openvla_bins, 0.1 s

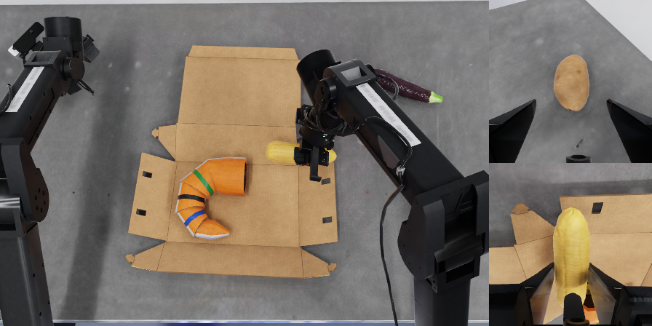R 105 -19 870, -20 41 89, -10 90 -43, 37. L -391 -196 980, -44 -17 88, 63 -76 17, 85. Camera 848, -1 -46 -89

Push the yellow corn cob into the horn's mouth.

125 132 127 126 128 127 0 128 128 128 128 128 128 250
